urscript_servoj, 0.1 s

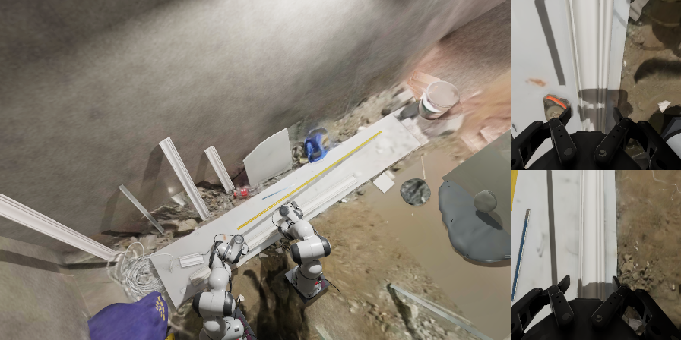R joints 44 1 -66 -156 -31 157 97, 379 -478 86, -1 -23 -97, -100 3 1, 88. L joints -21 14 -19 -132 24 131 33, 388 47 92, -1 30 -95, -100 2 2, 88. Camera 0 -1 2371, 34 -19 -92, -55 -84 -3
servoj([0.7695, 0.0164, -1.1471, -2.7169, -0.5325, 2.7488, 1.7000]) # right
rq_move(0) # right
servoj([-0.3580, 0.2486, -0.3314, -2.3062, 0.4230, 2.2927, 0.5675]) # left
rq_move(0) # left

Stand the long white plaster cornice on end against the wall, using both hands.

servoj([0.7632, 0.0892, -1.1292, -2.7272, -0.4369, 2.8213, 1.6273]) # right
